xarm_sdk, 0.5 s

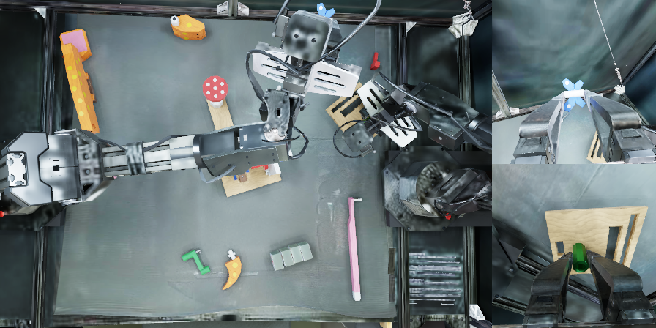R 157 -325 60, -1 -1 -100, 79 62 -2, 17. L 254 -135 333, 88 -38 -29, -32 -92 24, 25. Camera 10 10 846, 5 -6 -100, 1 -100 6
right.set_servo_cartesian([157.5, -324.6, 60.3, -178.9, 0.2, 128.1])
right.set_gripper_position(233)
left.set_servo_cartesian([254.0, -135.3, 332.8, 140.1, -67.6, 18.5])
left.set_gripper_position(332)

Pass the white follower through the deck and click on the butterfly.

right.set_servo_cartesian([161.3, -321.1, 74.5, -180.0, 0.1, 128.0])
right.set_gripper_position(0)
left.set_servo_cartesian([253.7, -135.6, 332.8, 139.9, -67.5, 18.6])
left.set_gripper_position(0)
